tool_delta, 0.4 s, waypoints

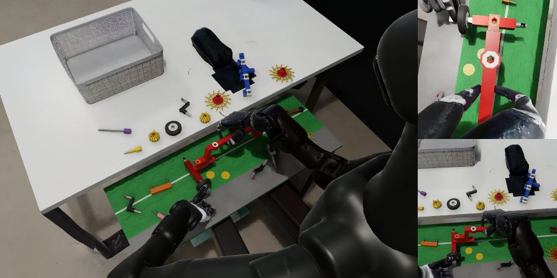R 49 879 560, -29 92 -25, -65 1 76, 16, tips 1 92 166, -1 129 182, -14 93 121, -32 100 124, -51 106 119. L -7 953 431, 48 15 87, -20 98 -6, 19, tips -4 103 162, -4 146 168, 12 111 112, 28 109 113, 48 110 110. Camera 882, 0 84 55, 100 0 0

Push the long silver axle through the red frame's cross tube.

R500500500500500500484t500500500i500499500 L494499504500500500503t500500500i500500500
